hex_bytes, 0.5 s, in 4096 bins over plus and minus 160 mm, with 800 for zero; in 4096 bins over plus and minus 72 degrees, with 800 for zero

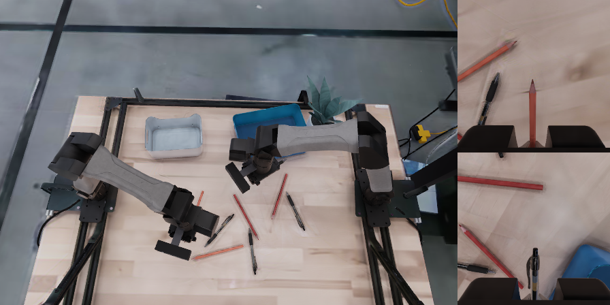R 159 942 378, 4 100 0, -54 2 84, 8. L -81 954 231, 3 100 -1, -96 3 29, 6. Camera 1031, 2 91 42, 100 -3 0

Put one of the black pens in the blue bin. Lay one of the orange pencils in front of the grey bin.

59FC798247F881FAD8FFF5DA9508248B483744EFFF
